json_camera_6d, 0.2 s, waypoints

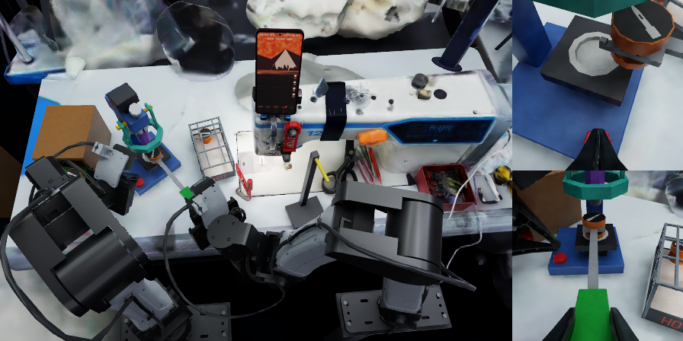R -124 58 791, -63 -51 59, 76 -57 31, 22. L -267 18 864, 35 -30 89, 89 39 -22, 0. Camera 826, 0 -47 -88
{"right": {"position": [-0.124, 0.058, 0.791], "rotation": [-0.177, -0.641, -0.747, 0.760, -0.571, 0.311], "gripper": 0.022}, "left": {"position": [-0.267, 0.018, 0.864], "rotation": [0.282, -0.872, -0.400, 0.894, 0.391, -0.220], "gripper": 0.000}}

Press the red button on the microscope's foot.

{"right": {"position": [-0.129, 0.053, 0.798], "rotation": [-0.177, -0.641, -0.747, 0.762, -0.570, 0.309], "gripper": 0.000}, "left": {"position": [-0.267, 0.018, 0.864], "rotation": [0.283, -0.872, -0.401, 0.894, 0.391, -0.220], "gripper": 0.000}}
